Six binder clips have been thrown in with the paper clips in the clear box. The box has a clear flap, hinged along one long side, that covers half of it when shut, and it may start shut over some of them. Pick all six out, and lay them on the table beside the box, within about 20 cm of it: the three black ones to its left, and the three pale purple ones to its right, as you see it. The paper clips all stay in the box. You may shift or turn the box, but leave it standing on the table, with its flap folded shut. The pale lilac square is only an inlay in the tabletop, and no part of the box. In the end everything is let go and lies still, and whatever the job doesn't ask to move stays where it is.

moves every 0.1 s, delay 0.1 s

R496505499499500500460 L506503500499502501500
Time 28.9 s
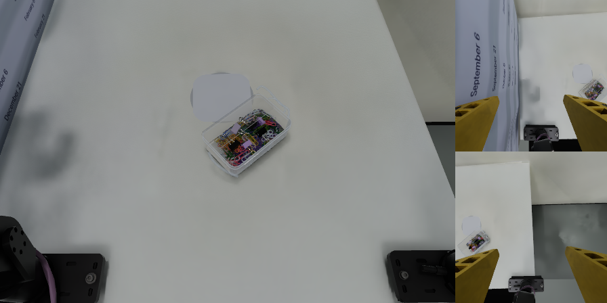C561 R592555340497588548600501503095 L414554338497587550600501504095

R492510498497500501460 L513507499499503503500
R482523495493500502463 L531517498497507506500
R473532492491500502483 L544524496496510509500
R463545489487501503491 L557529495495512513500
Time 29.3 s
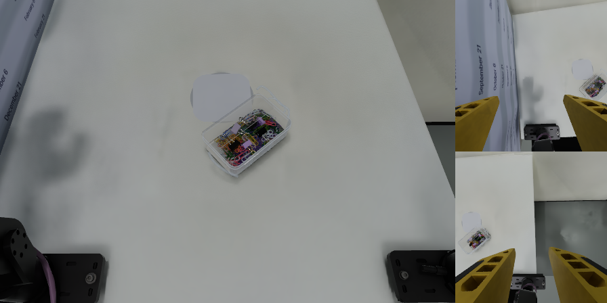C561 R588561339495591542600503506043 L422558338499589546600504495095

R459551487486502504500 L560532497496512515500
R457553487485504504500 L562534498496511517500
R457554488485505504500 L560536500496509518500
R456555490485506504500 L561539502496509518500
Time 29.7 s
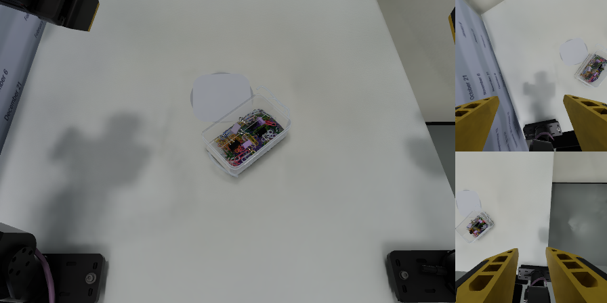C561 R574579333491597523599507509039 L446569336497592540594516471095

R456559491484506504500 L561540502496509518500
R459554493485506504500 L562539501497510518500
R462547494487505505500 L563537501497511518500
R470532497491505505500 L566533503498513517500
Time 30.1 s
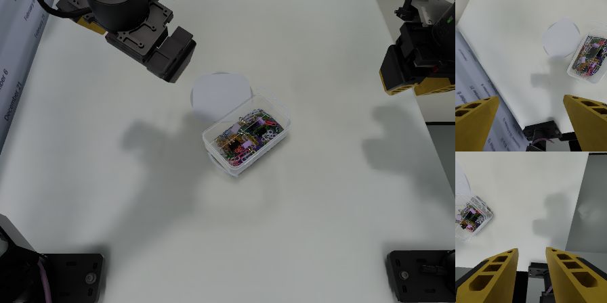C561 R561598329491600504599509507039 L469584334486593533583529452095

R477522498494504504500 L567531503498514516500
R486510499497504503500 L557531502497514516500
R492504498498503503500 L547532501496514517500
R496502497498502502500 L529531499498509514500
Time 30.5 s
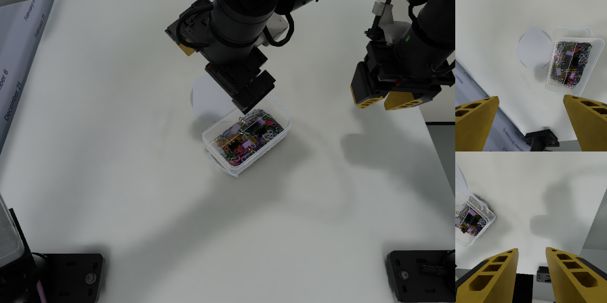C561 R555605329488599500599512503039 L494597335479593532568537437095

R497502495497501501500 L517531499499505510500
R498502494497501501500 L505525499500502507500
R498502494497501501500 L501522501501501504500
R499502495 L497515501501500504500
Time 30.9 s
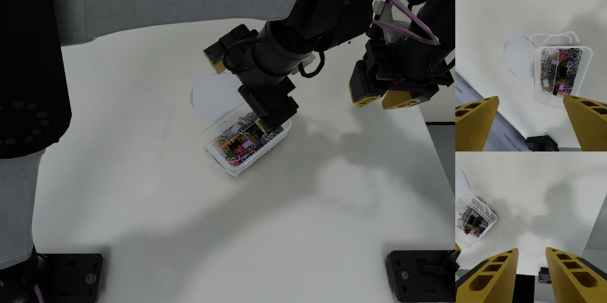C561 R554605329487599500599513502039 L502607335475592531562539432095

R499501496 L495511500501500505500
R499500497 L495506500501500505500
R500500498 L494505499500500505500
L493505498500500506500
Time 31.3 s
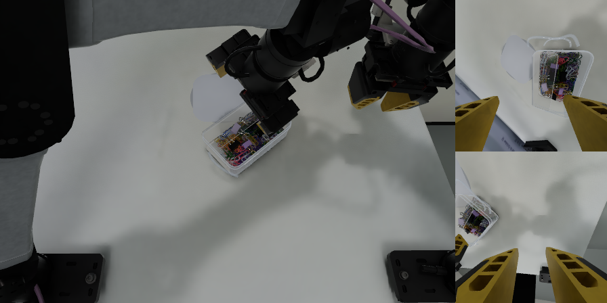C561 R554605329486599499599514501039 L503609336476592532562539432095

L493505498500500506500
L493504498500500506500
L494502498500500504500
L495500498
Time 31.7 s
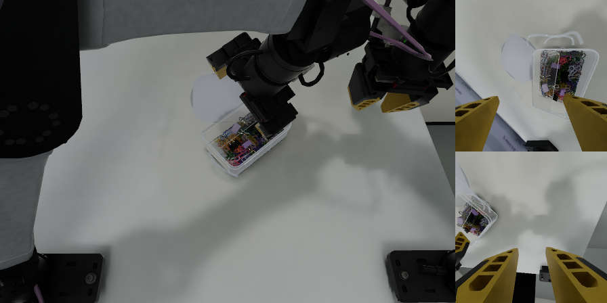C561 R554605328486599498599514501039 L502611336473591532561542432095

L497499499
L498499499
hold
hold
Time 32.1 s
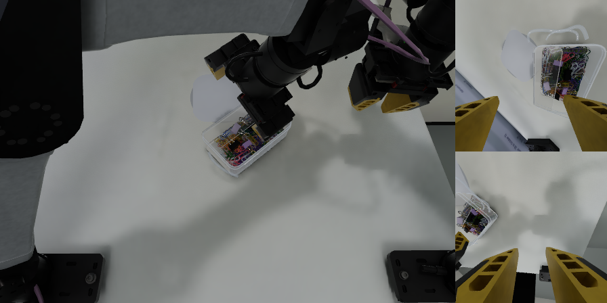C561 R554605328486599498599514501039 L501611335471590532560543432095

hold
hold
hold
hold
L501498500
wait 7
L501502499
L502507497500499500500
L502510497
L502513498
L501518501
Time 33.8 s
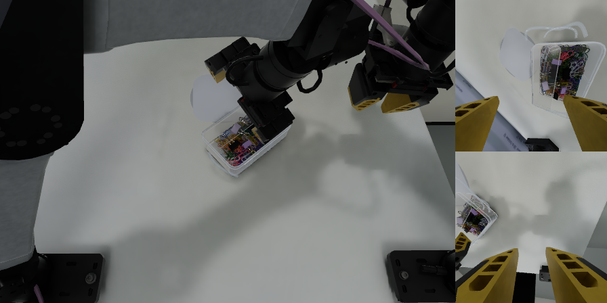C561 R554605328486599498599514501039 L501612334471590532560543432095

L500521503
L500520505
L499519506
L497516508
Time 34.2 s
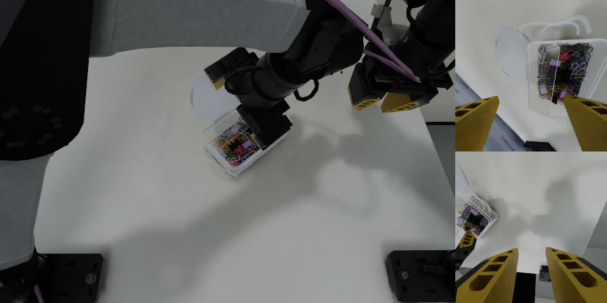C561 R554605328486599498599514501039 L500615334471590532560543433095

L496513509
L494509512
L492506514
L492499512
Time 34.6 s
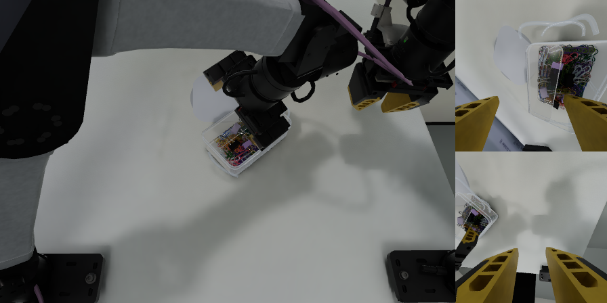C561 R554605328486599498599514501039 L500617335472590532561543433095

L493492509
L493485509
L493478510
L490472517
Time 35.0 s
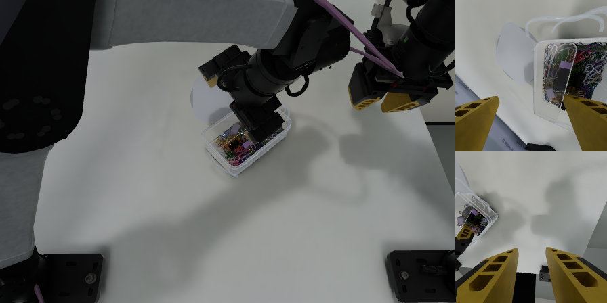C561 R554605328486599498599514501039 L498617337470590531560543432095

L486469522
L479474529499500497500
L474481532496500495500
L475494531493501493500
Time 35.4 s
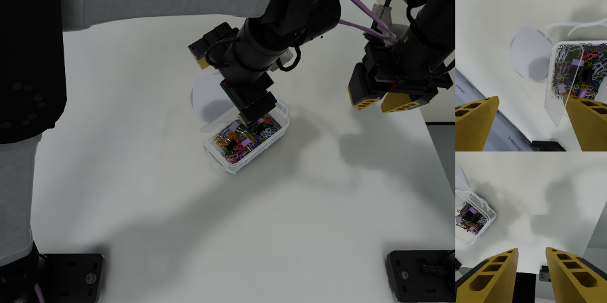C561 R554605328486599498599514501039 L493610343471591530561542433095

L480505528491502491500
L489515520491504490500
L495523514491504490500
L501515507493500490500
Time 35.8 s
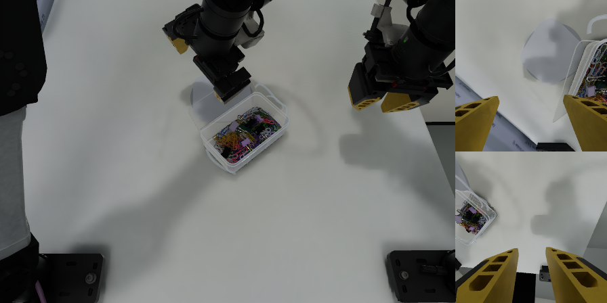C561 R554605328486599498599514501039 L484612351476594523565533431095

L506503504496495490500
L509491500497483488500
L510480496496471485500
L515476486496457481460
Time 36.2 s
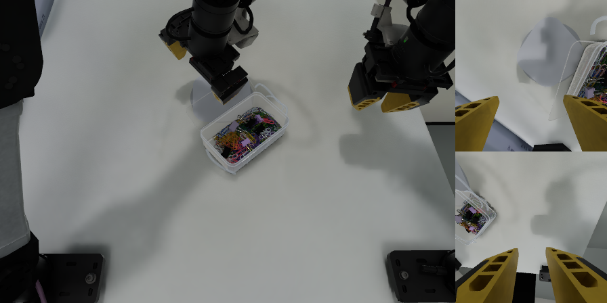C561 R554605328486599498599514501039 L485613351482597517572525435095

L519477475494447479460
L523483461492441477460
L528484455492437476471
L531489451492436475481
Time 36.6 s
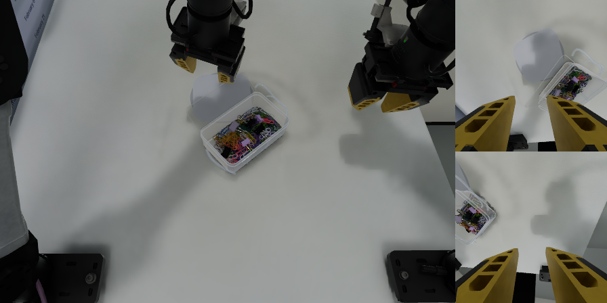C561 R554605328486599498599514501039 L489607344494599508597508477039

L534492453492435475495
L532496464493436475500
L531497473494437475500
L528502479495449482500
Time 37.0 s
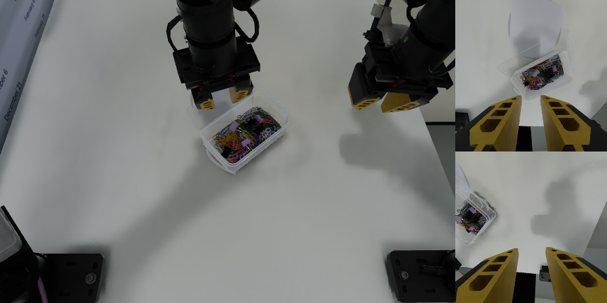C561 R554605328486599498599514501039 L496605329511599504593489535028

L527507482496462488500
L521512490497476495500
L513517496497486500500
L506513502498491501500
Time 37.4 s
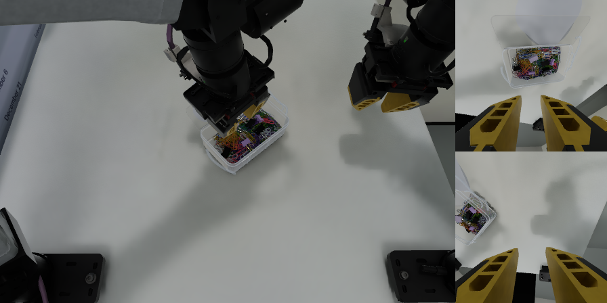C561 R554605328486599498599514501039 L503606322519598506574482565028

L503513504498495502500
L502509504499497501500
L502507504
L502507504
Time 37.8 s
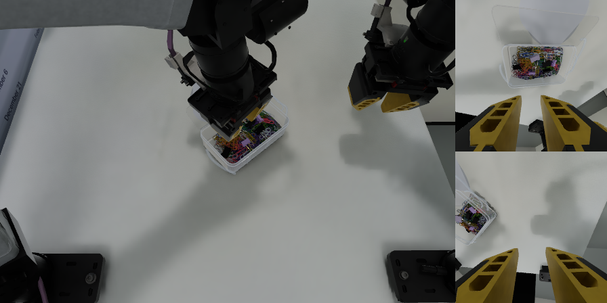C561 R554605328486599498599514501039 L503608322518598506570483569028

L502507504
L502506503
L501503502
hold
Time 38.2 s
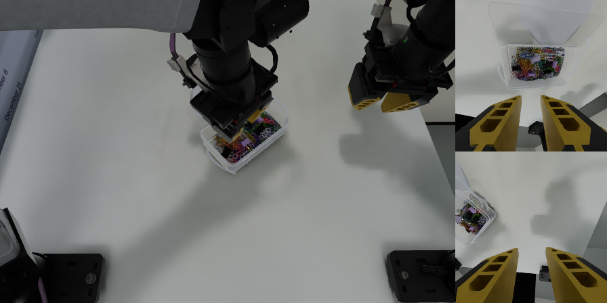C561 R554605328486599498599514501039 L504610322517598505570485570028

hold
hold
L500500500501505500494
L500500500501510500494
L499503500501524500500
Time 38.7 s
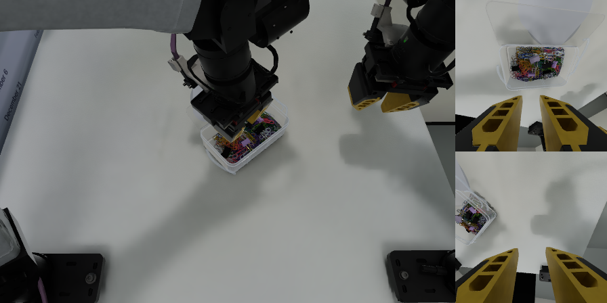C561 R554605328486599498599514501039 L504610322517598505571484569024

L498505499501537500500
L497507499501551499500
L496508498500561499500
L496508497500568498500
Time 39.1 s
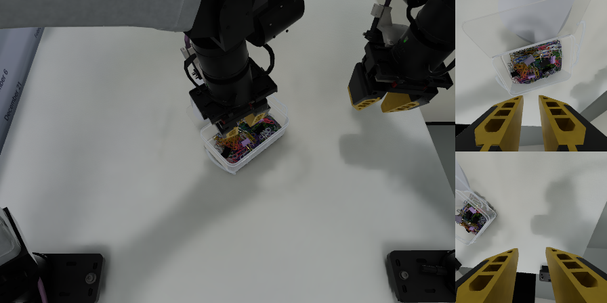C561 R554605328486599498599514501039 L503612323517599502590484541022

L496508496500572498500
L497506495500573498500
L496505495500573497500
L496504494500566497500
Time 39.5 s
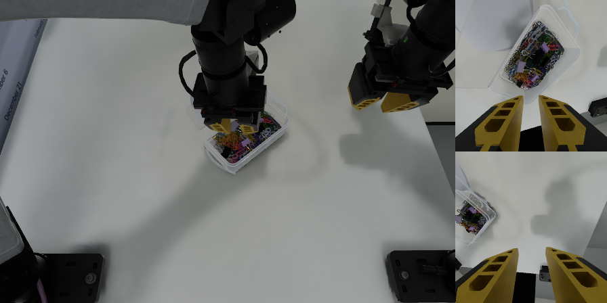C561 R554605328486599498599514501039 L501615323514599493596485478022

L495504494499559498500
L494511494496541501500
L493518495495525503500
L492521495494514505500
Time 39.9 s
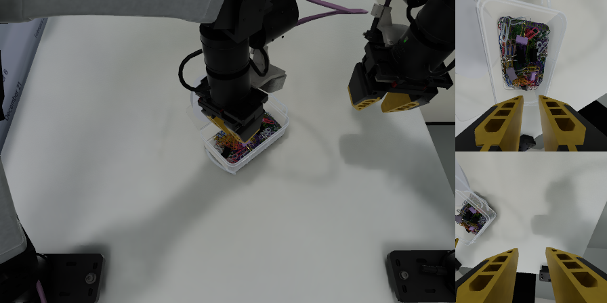C561 R554605328486599498599514501039 L500618323508599487573485433022

L492520495494507506500
L493512496496504504500
L496505497497503502500
L498499498
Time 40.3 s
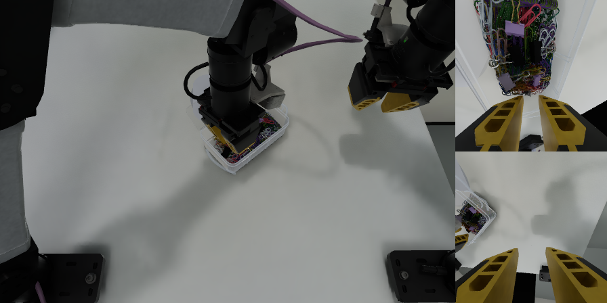C561 R554605328486599498599514501039 L498624322501598482569486429022

L498498498
L498498498
L498498498
L498499499
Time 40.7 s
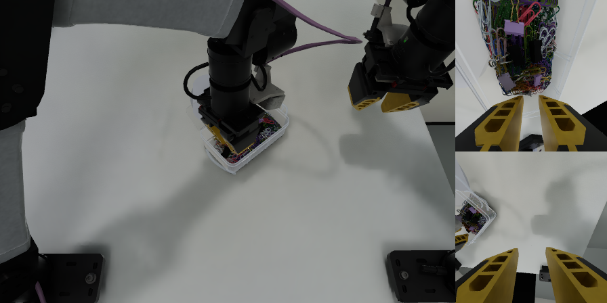C561 R554605328486599498599514501039 L498624321501598482568486428022

hold
hold
hold
L501500498
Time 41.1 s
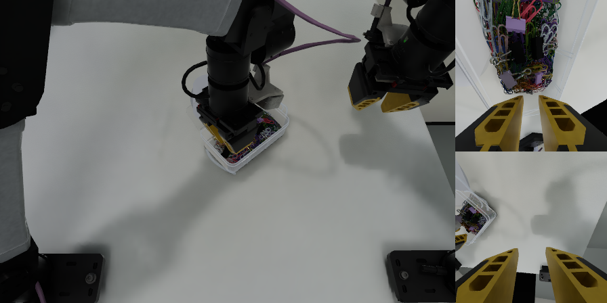C561 R554605328486599498599514501039 L497624322500598482567486427022

L501500499
hold
L500502500500499501500
L498504501
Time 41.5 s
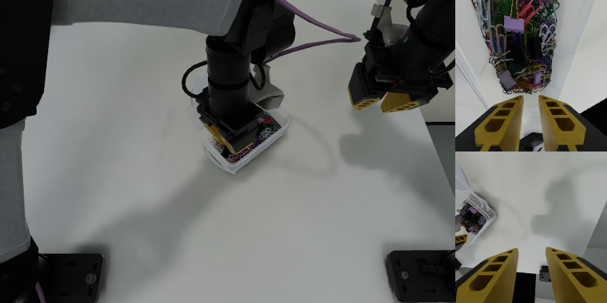C561 R554605328486599498599514501039 L498624321501598481567485427022

L498506501500500502500
L498507500
L497508500500500503500
L497507500
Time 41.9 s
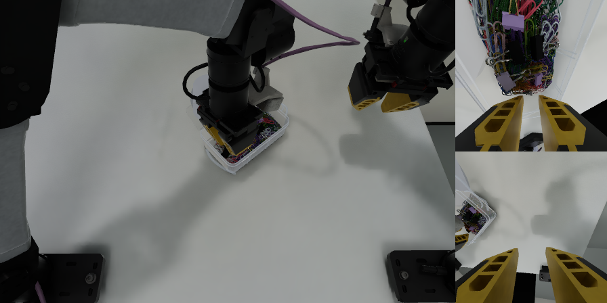C561 R554605328486599498599514501039 L497625321500598480567485428022

L498506500
L498504501
L498503501
L498503501
L498503501
L498503501
L498503501
L499503500
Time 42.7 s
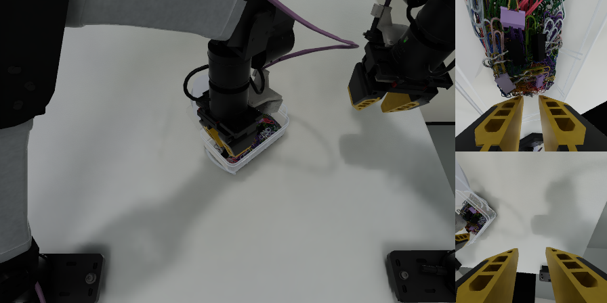C561 R554605328486599498599514501039 L497626321499598480567486428022

L499503500
L498502499
L498502499
L499501498
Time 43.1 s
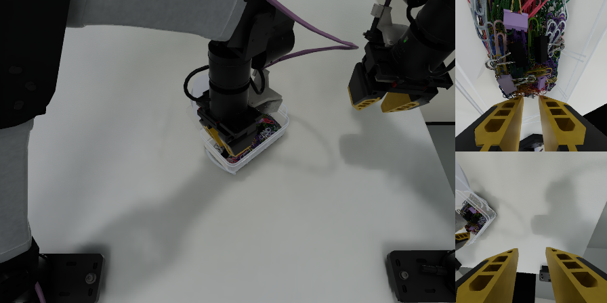C561 R554605328486599498599514501039 L497627322498598480567487427022

hold
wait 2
L499501500499499501495
L499502499499499501495
L499503499
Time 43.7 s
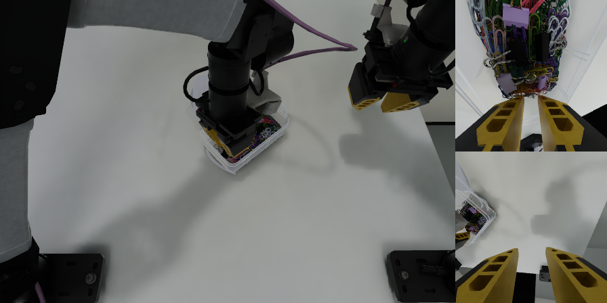C561 R554605328486599498599514501039 L497627321498598480568487428019

L500502499
L499502499499500501500
L499503499
L499502499
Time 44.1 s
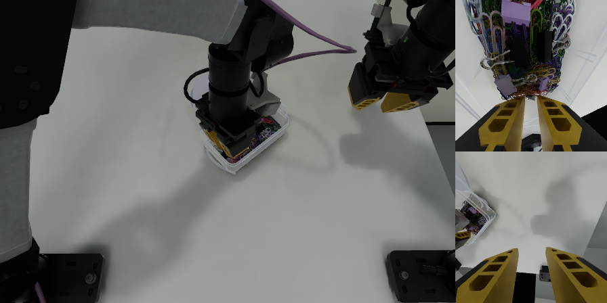C561 R554605328486599498599514501039 L496628321497598479568487428018

hold
hold
hold
L500500500
L500499500
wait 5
L500498501
L501498501
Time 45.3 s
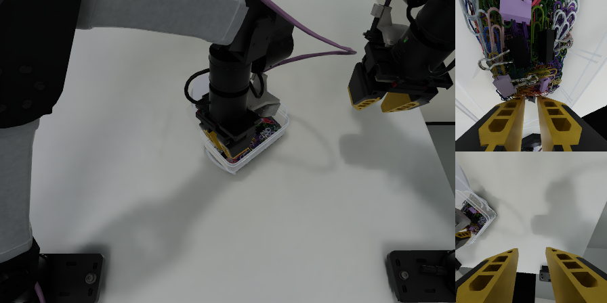C561 R554605328486599498599514501039 L496628321497598479568487428018

L501498500
L501498500
L501498501
L501498501
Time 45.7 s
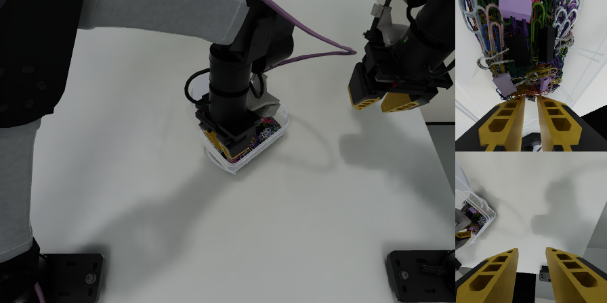C561 R554605328486599498599514501039 L496628321496598478568487428018

L501498501
L501498501
L501498501
L501498501
L501498501
L501498501
L501498501
L501498501
L501498501
L501498501
L501498501
L501499501
L501499501
L501499501
L501499500
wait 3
L500500500
L500500500501500499494
L500500500501500499494
hold
L498502498
L497504497
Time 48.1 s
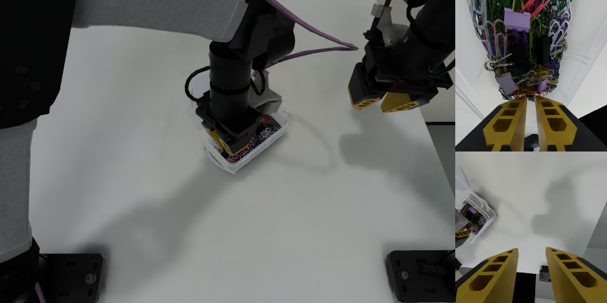C561 R554605328486599498599514501039 L497627322498598480568487428012

L497503498
L498502499
hold
hold
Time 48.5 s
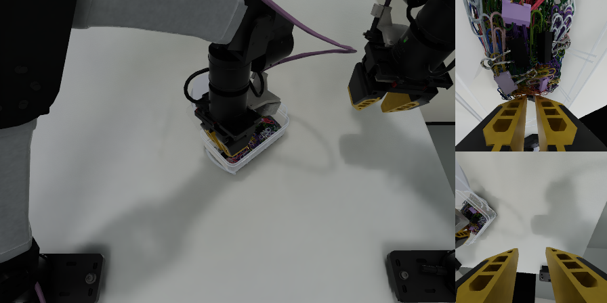C561 R554605328486599498599514501039 L496628321497598479568487428012

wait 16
L499502499
L499503499499500501500
L499502499
L500502500
L500502500
L500502500
L500502500
hold
hold
hold
hold
hold
hold
hold
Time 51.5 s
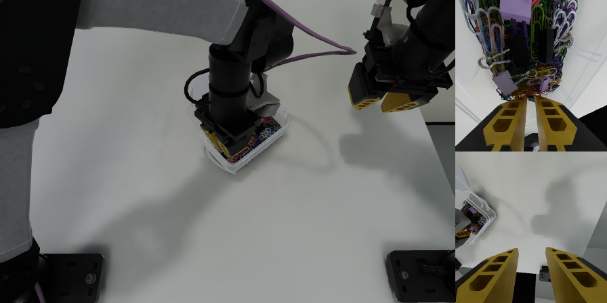C561 R554605328486599498599514501038 L496628321496598479568487428012

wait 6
L500501500500500500495
L500501500500500500495
hold
hold
hold
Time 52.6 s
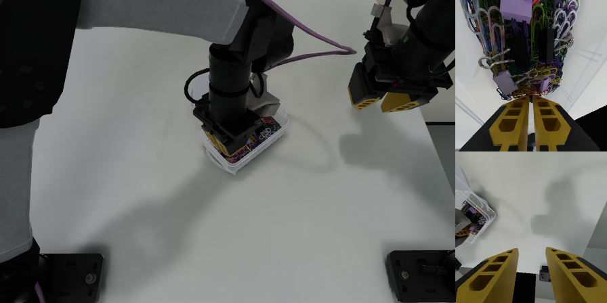C561 R554605328486599498599514501038 L496628321496598479568487428005

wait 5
L501499500
L501498501
L502496501501500499500
L502494502502500498500
L503490502502500497515
L504486503503500496515
L505482504504500495509
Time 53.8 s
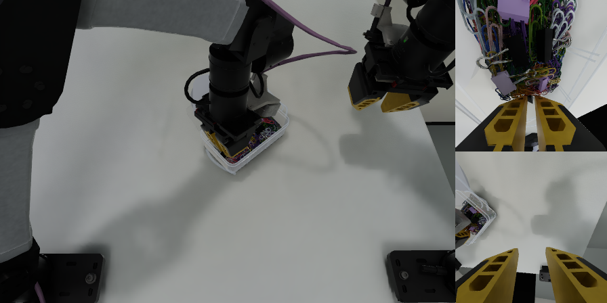C561 R554605328486599498599514501038 L497628321497598478568486428015

L504478504505500494500
L503477504505500495500
L503478504505500495500
L503480503504500496500
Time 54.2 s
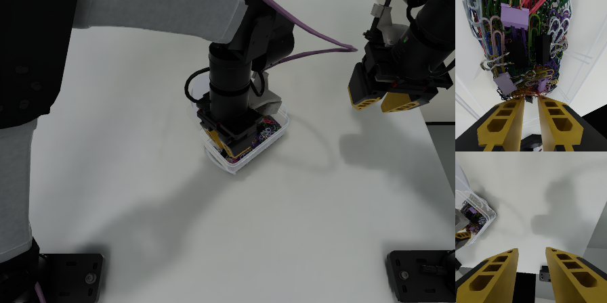C561 R554605328486599498599514501038 L497627321498598480568486428019

L502482502504500496500
L502482502504500496500
L502482502504500496500
L501483502503500497500
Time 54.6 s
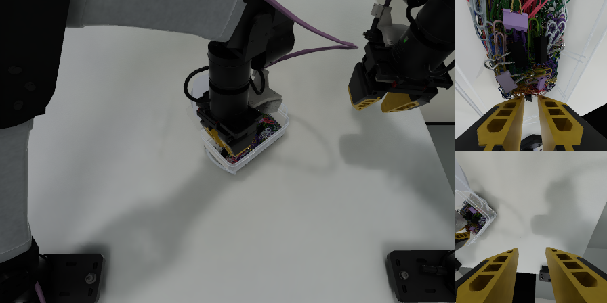C561 R554605328486599498599514501038 L497626322500598481568486428019

L500490501
L499497500
hold
hold
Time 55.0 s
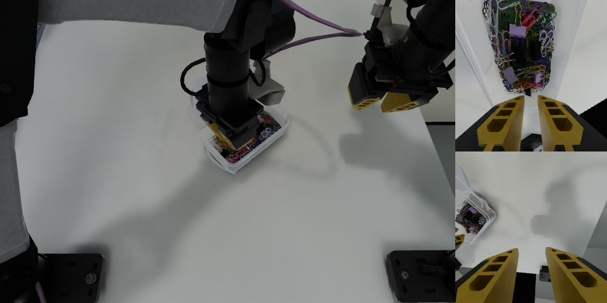C561 R554605328486599498599514501038 L498622322503599484568486428019

hold
hold
hold
hold
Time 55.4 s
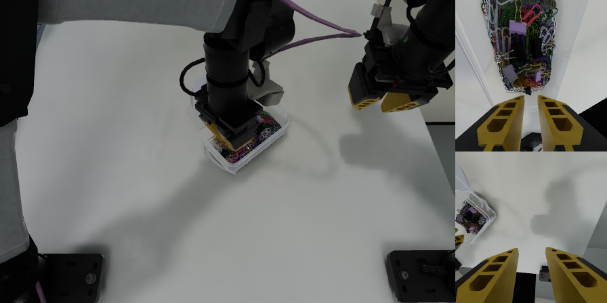C561 R554605328486599498599514501038 L498622322502599483568486428019

hold
L500503500498500502500
L499505499496501505500
L497509498493501509500
L494514496491501512500
L491515494490501513500
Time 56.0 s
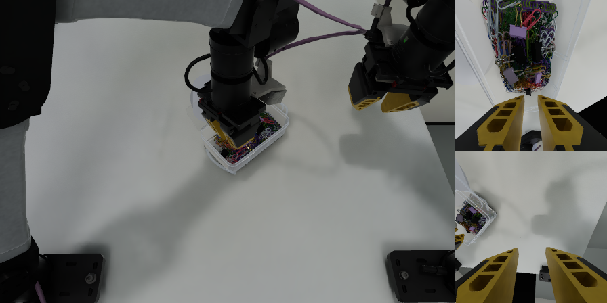C561 R554605328486599498599514501038 L498623323499598480568486428019

L490512492490501513500
L491507493493501509500
L493504494495500506500
L493503495497500504500
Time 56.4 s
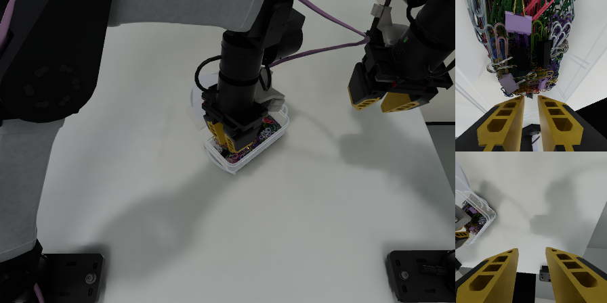C561 R554605328486599498599514501038 L497626322490596473569488429019

L495503496498500503500
L496504497498500502500
L497504497498500502500
L497504497
L497504498
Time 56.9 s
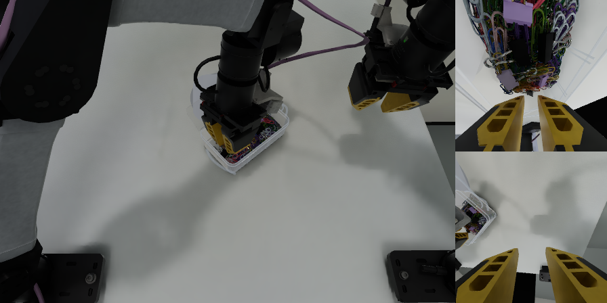C561 R554605328486599498599514501038 L496625321488595472569488429019

L498503499
L499501499
hold
hold
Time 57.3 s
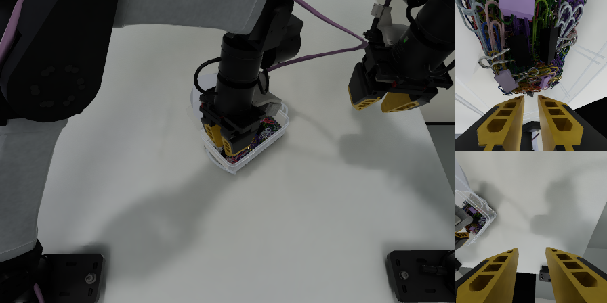C561 R554605328486599498599514501038 L496626321487595471569488429019

hold
L499502499499500501500
L498503499
L498504499
L499504499499500502500
L499505499
L498506499
